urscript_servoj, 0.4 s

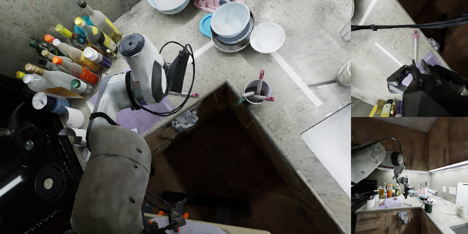R joints -9 35 14 -92 -8 127 -71, 688 33 92, -1 1 -100, -98 18 1, 26. Camera 450 -201 852, 14 26 -96, 3 -97 -26
servoj([-0.1531, 0.6081, 0.2378, -1.6120, -0.1439, 2.2128, -1.2472])
rq_move(179)

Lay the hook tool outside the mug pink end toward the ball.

servoj([-0.1683, 0.5930, 0.2523, -1.6327, -0.1614, 2.2182, -1.2638])
